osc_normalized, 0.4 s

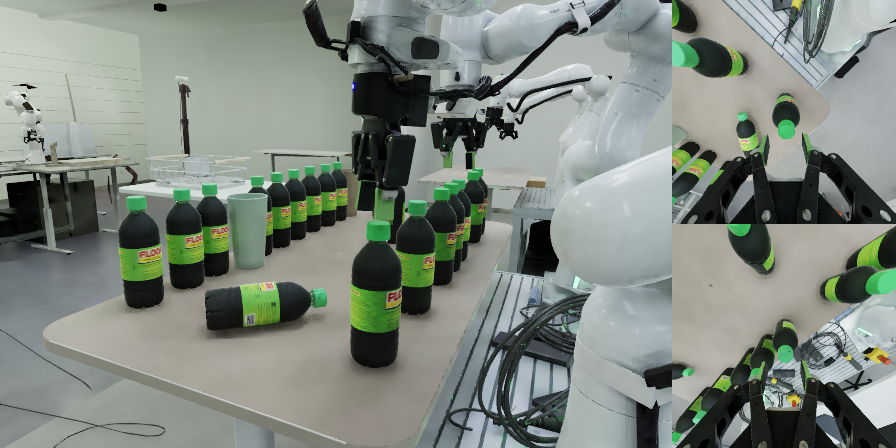R 296 -97 224, -3 4 -100, -66 -75 0, 56. L 299 425 209, 3 2 -100, -68 74 -1, 56. Camera 98 962 315, 42 -88 -22, -90 -43 1

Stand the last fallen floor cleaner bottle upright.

[0.266, -0.118, 0.099, 0.010, 0.028, 0.442, -0.27, 0.253, -0.128, 0.094, -0.050, 0.063, -0.001, -0.29]
